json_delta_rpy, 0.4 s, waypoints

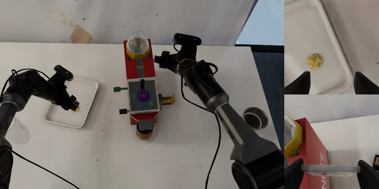R 488 -126 262, 76 15 -63, 0 -97 -23, 66. L 383 250 134, 25 -25 -93, -59 -81 6, 56. Camera -5 -18 854, 50 0 -86, 2 -100 1

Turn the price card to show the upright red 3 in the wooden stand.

{"right": {"position": {"x": 57.8, "y": -130.9, "z": -111.8}, "rotation": {"roll": -5.5, "pitch": 4.8, "yaw": -19.9}, "grip": 0.55}, "left": {"position": {"x": 21.5, "y": 28.5, "z": -57.3}, "rotation": {"roll": 8.8, "pitch": 7.3, "yaw": 7.6}}}
